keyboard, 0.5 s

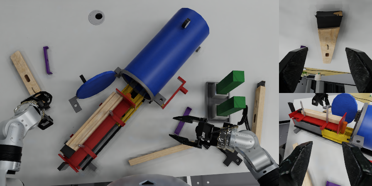R 96 691 66, -93 26 25, 26 1 97, 43. L -321 782 158, -25 87 42, -84 1 -54, 55. Camera 839, 0 97 23, 100 0 0

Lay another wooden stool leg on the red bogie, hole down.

L> a12 f20 w17 j1
